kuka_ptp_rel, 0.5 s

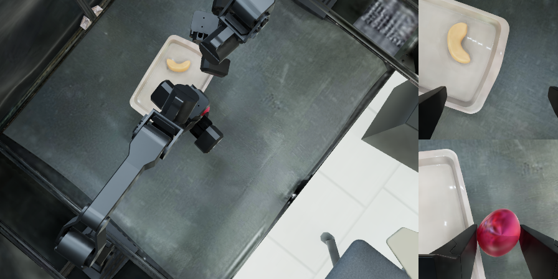R joints 8 98 83 -41 6 9, -17 -29 182, 6 56 -83, 99 -11 -1, 31. L joints -9 99 95 -72 20 53, -99 111 209, -37 -20 -91, -46 89 0, 86. Camera 133 -168 1410, -7 8 -99, 78 63 0

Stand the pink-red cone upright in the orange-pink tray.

R: PTP_REL {A1 10.04, A2 7.65, A3 2.76, A4 3.91, A5 4.14, A6 5.98}
R: GRIP(24.2)
L: GRIP(86.0)
